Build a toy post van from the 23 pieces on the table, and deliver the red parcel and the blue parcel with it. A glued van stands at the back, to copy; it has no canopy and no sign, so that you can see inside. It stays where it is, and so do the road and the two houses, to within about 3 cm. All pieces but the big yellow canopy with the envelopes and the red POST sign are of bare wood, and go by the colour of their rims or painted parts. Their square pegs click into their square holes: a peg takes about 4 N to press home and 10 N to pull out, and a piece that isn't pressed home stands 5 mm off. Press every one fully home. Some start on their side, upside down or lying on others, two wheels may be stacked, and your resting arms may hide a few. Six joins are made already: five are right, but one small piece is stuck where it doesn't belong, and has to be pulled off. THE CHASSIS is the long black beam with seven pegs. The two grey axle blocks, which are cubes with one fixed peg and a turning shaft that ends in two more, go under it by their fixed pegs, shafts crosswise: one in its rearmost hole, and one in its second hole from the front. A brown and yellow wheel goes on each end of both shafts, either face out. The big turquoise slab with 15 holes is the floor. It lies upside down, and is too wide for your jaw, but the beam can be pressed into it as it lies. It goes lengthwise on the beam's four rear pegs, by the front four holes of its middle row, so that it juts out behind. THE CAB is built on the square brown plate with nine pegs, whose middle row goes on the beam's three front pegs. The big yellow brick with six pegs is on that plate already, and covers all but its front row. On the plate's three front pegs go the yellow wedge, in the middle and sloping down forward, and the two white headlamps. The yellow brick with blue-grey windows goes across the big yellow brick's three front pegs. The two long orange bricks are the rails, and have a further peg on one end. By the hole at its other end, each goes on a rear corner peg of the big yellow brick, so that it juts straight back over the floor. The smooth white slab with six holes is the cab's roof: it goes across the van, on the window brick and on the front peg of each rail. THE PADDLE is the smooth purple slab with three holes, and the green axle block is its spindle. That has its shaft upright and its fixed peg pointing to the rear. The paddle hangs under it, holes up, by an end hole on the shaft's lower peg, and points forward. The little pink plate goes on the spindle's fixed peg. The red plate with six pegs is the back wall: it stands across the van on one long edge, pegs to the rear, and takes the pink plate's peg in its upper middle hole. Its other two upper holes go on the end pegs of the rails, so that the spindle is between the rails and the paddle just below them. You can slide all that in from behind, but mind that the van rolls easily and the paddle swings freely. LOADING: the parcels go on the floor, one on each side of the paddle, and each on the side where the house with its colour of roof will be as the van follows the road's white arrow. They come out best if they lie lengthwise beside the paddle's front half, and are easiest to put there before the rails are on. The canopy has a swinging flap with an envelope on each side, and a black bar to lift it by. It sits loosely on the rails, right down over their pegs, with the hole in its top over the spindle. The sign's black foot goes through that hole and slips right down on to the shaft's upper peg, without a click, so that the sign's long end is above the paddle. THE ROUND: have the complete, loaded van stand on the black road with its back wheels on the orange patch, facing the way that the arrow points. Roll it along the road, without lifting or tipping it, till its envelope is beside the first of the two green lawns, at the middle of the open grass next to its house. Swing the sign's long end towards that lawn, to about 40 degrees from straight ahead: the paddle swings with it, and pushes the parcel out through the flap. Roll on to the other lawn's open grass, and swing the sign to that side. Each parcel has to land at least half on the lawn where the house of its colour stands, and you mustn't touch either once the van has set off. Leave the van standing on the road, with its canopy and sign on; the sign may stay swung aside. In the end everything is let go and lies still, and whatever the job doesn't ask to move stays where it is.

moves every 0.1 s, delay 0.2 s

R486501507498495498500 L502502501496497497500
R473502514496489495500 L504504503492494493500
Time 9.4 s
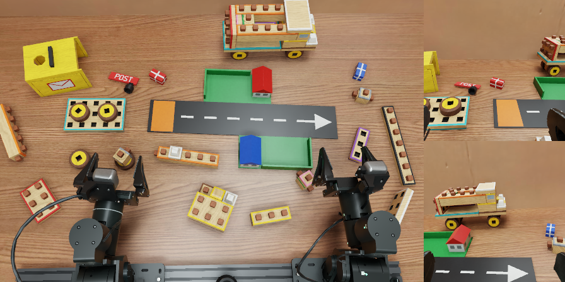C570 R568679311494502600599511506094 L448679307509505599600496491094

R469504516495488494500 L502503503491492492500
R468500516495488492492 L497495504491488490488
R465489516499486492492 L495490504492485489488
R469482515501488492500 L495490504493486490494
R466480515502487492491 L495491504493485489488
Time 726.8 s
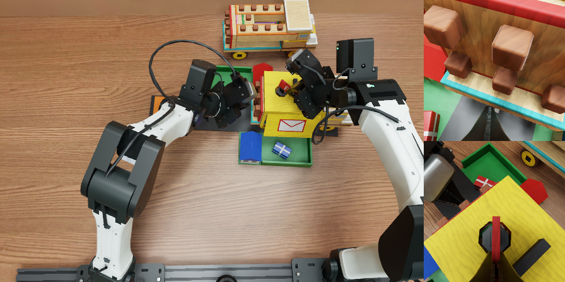C570 R542682346454577544570501571004 L521709350578557525531499405000

R500504499
R499504499
R500504499
R500504499
R500504499
R500504499
R500504499
R500504499
R500503499
R500503499
R500503499
R500503499499500499540 L496497499
R500503499499500499540 L492493498
R500496502500500500526 L484487494
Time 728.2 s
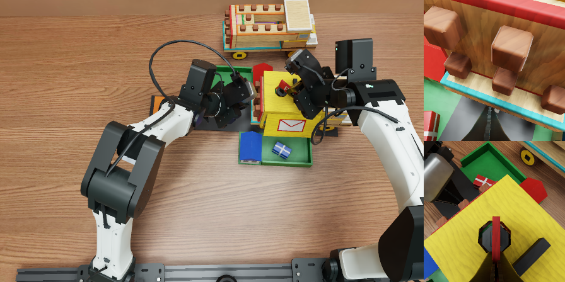C570 R542683345456578543570501571018 L521709350578557525531499405000

R505490505 L476481491
R505480504503501501500 L468475490499493501500
R506473502504500502500 L465474489498485502500
R507465501505500502500 L463477486495480504500
R508457501506500503500 L458482487492476505500
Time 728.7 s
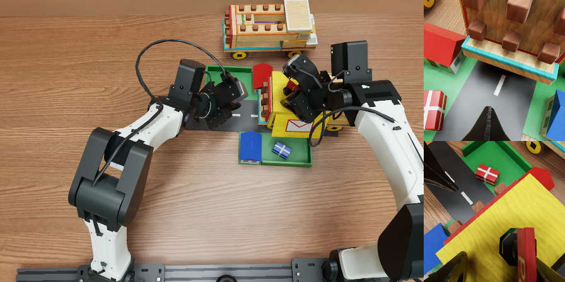C570 R542685344457581540570502571044 L513704347577558527535498406000

R506458504508500503500 L467490494494480504500
R506454506510499504500 L464492494494479505500
R505451505511499504500 L461494490493478505500
R504451506512499504500 L464494491494480505500
R503452505512502504500 L462490493495479504500
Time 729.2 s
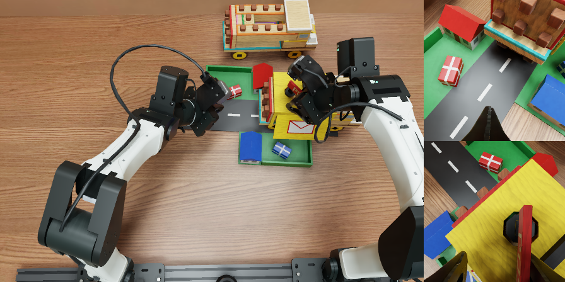C570 R546682340459584535571506570044 L500697341565564540557493418000

R504453503511505504500 L459492490494478505500
R505455503511506504500 L461495490494480505500
R510456501510510503500 L460492490495480505500
R515458498509515503500 L457493488494479505500
R516461497508515503500 L460495488494480505500
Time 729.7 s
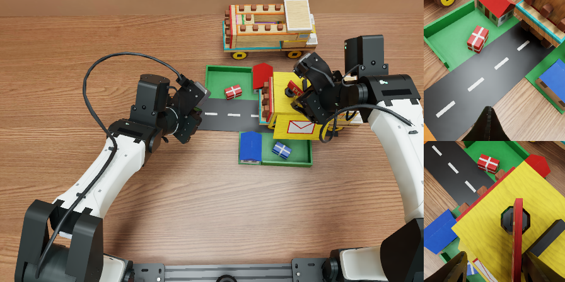C570 R548677339462584539575504566044 L487692337553570548573491433000

R518468494506517503500 L459493489495480505500
R520478490504519503500 L456495486494479505500
R518483490503518503500 L459496487495480505500
R520485489503519502500 L458494487495480505500
R522487489503520502500 L456495485494479505500
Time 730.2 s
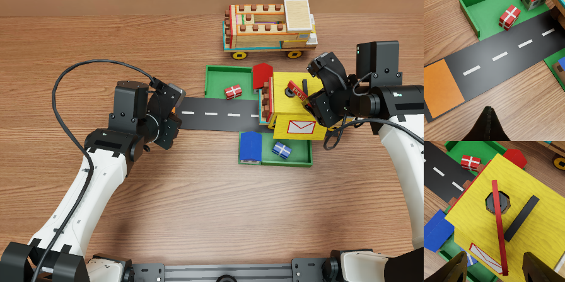C570 R553674335470584545585502552044 L474688332540575553586491449000

R520488491504518502500 L459495487495480505500
R521490491504519502500 L459492488496480505500
R522492491505520502500 L457491486495479506500
R520490493505519502500 L460490489496481505500
R520490493505519502500 L461485492498480506500
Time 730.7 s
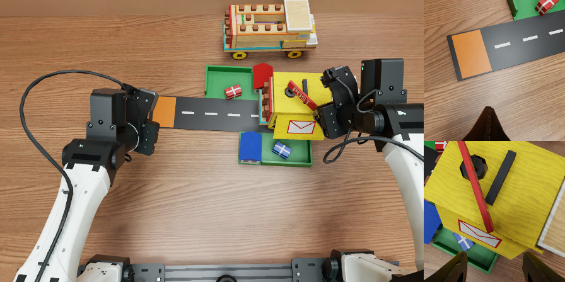C570 R561678329482587546594502533044 L460687326525582552595491470000

R519490495506518501500 L463482494499481505500
R519491495506517501500 L464482494499482505500
R515487498507514502500 L472484497501486505500
R513485500507512502500 L476485498500487505500
R511483501507511502500 L477486497500488505500
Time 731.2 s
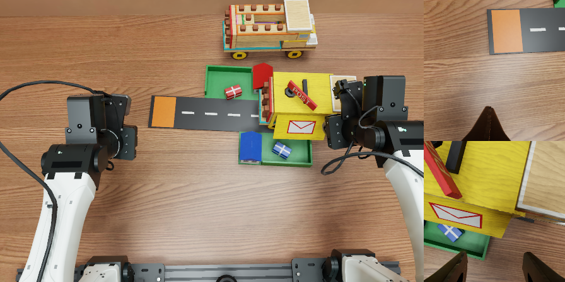C570 R567683324493589545599501515044 L448685322511585551599493489000

R510483501507510502500 L477486497500488504500
R509483501507510502500 L479487497501489504500
R508484501507509502500 L482487498501491504500
R507484501507508502500 L483487498501491504500
R507484501507508502500 L483488498501491504500
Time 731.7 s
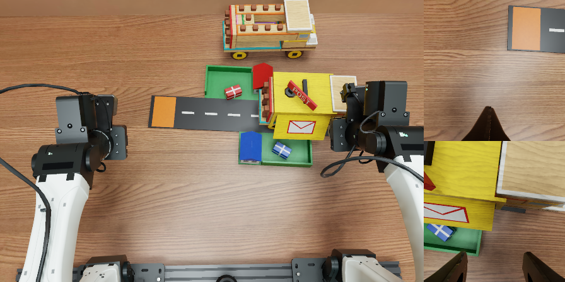C570 R570684322498589545600500506044 L443683320505587550600495499000

R507483502507507502500 L483488498501491504500
R506483502507507502500 L485488498501492504500
R505482503507505502500 L488488500501494504500
R503482503507504502500 L490489500501495503500
R502482504507503502500 L491490501502495503500
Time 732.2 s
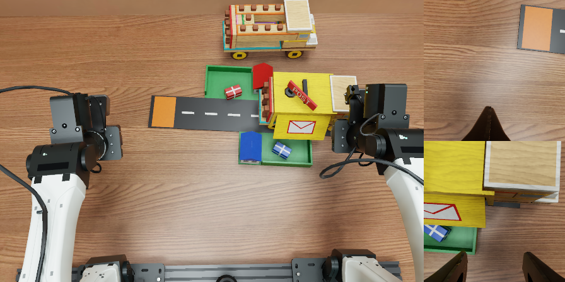C570 R571684322501590544600499500044 L440682319501587548600497504000

R502482504507503502500 L491492500501496503500
R502482504507502503500 L491492500501496503500
R502483504507502502500 L493493500501497502500
R500487504505501502500 L495495500501498502500
R498491505504500501500 L498497500
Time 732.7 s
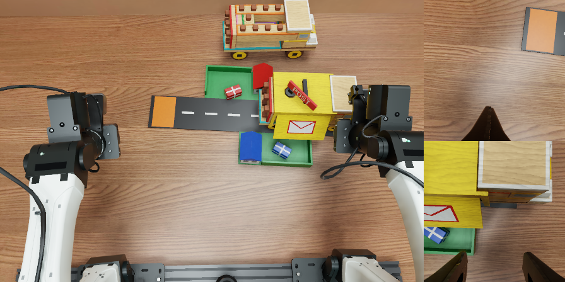C570 R572682321502588547600499497044 L438680319498587549600498507000

R499493505
R499494504
R498495503
R499496502
R499497501
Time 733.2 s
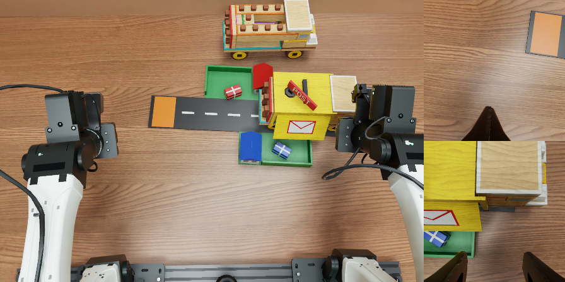C570 R572681322502587549600500496044 L438680319496587549600500508000

hold
hold
hold
hold
hold
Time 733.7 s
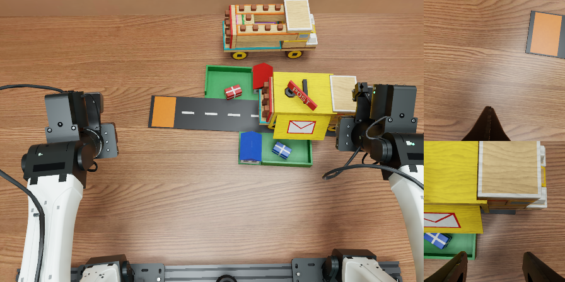C570 R572680322502587550600500496044 L438680319496587549600500508000

hold
hold
hold
hold
hold
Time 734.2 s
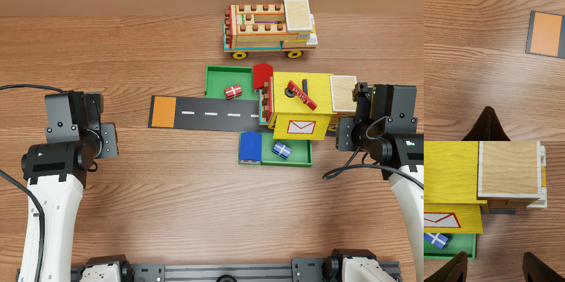C570 R572680322502587550600500496044 L438680319496587549600500508000

hold
hold
hold
hold
hold
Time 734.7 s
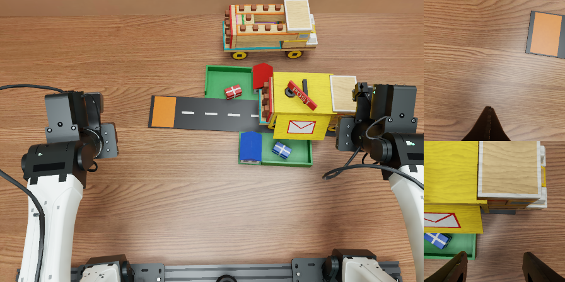C570 R572680322502587550600500496044 L438680319496587549600500508000

done
